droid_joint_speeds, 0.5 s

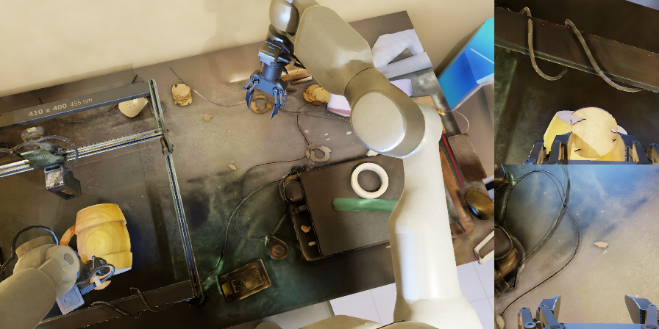R joints 41 76 -117 34 68 39 -87, 604 -150 197, -26 26 -93, 71 71 1, 68. L joints 88 61 -18 -123 14 -24 15, 323 354 180, 1 2 -100, -24 97 2, 48. Camera 173 29 1163, 29 -10 -95, -31 -95 0

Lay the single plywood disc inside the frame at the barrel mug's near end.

[0.00, 0.00, 0.00, 0.00, 0.00, 0.00, 0.00, 0.23, 0.04, -0.04, 0.05, -0.04, 0.13, 0.07, -0.06, 0.55]
